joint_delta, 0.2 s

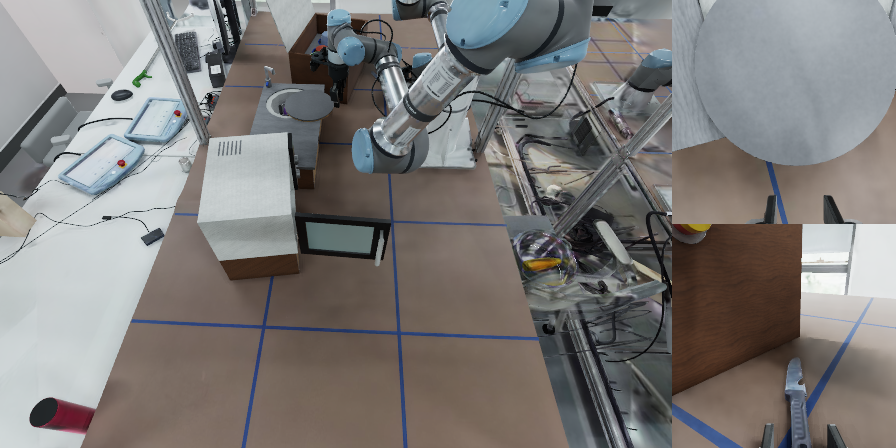R joints -6 -72 104 -146 66 173, 185 -420 17, 45 -81 -37, -87 -48 0, 46. L joints -29 -150 -88 -75 -109 307, 416 -50 180, 0 0 -100, -27 -96 0, 40. Camera 380 1125 1014, 2 -57 -82, -100 -4 0

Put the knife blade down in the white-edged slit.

R500500500500500500496 L501501503495501499501
